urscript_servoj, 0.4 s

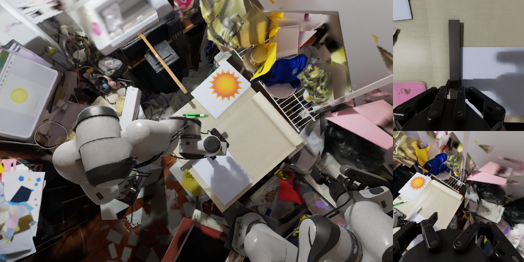R joints -3 -65 -6 -161 -2 125 -10, 350 -432 405, 49 0 -87, 3 -100 2, 88. L joints -29 21 -22 -139 19 156 -40, 283 1 19, -2 2 -100, -47 -88 -1, 25. Camera 201 26 1142, 14 6 -99, 38 -92 0
servoj([-0.0576, -1.1269, -0.1035, -2.8026, -0.0349, 2.1861, -0.1673]) # right
rq_move(0) # right
servoj([-0.5033, 0.3652, -0.3827, -2.4326, 0.3363, 2.7219, -0.7007]) # left
rq_move(182) # left

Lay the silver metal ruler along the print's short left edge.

servoj([-0.5171, 0.3804, -0.3732, -2.4149, 0.3505, 2.7409, -0.7149]) # left
rq_move(255) # left
